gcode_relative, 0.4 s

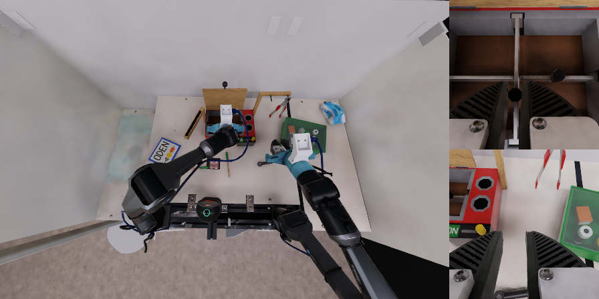R 294 -238 188, 76 7 -65, 9 -100 0, 21. L 418 -20 78, 57 3 -82, 4 -100 -1, 12. Camera 115 -16 691, 28 -1 -96, 2 -100 1

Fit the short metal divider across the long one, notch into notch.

T1 G91 G1 X0.0 Y0.0 Z0.0 A0.0 B0.0 C0.0 S20.6
T2 G91 G1 X-0.9 Y0.3 Z-8.5 A-0.4 B-0.2 C0.0 S0.0
